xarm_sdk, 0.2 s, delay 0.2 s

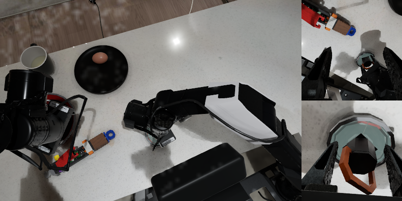R 285 -21 23, 1 1 -100, -100 -9 -1, 60. L 360 199 221, 21 -8 -97, 67 -71 21, 66. Camera 186 51 718, 29 -13 -95, -41 -91 0
right.set_servo_cartesian([285.4, -21.2, 22.7, -179.2, 0.5, -84.6])
right.set_gripper_position(501)
left.set_servo_cartesian([360.4, 198.9, 221.4, 168.1, -5.4, 44.6])
left.set_gripper_position(555)

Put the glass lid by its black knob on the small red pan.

right.set_servo_cartesian([284.7, -19.7, 38.0, -178.7, 0.5, -84.8])
right.set_gripper_position(503)
left.set_servo_cartesian([360.4, 199.1, 221.6, 168.1, -5.5, 44.7])
left.set_gripper_position(558)
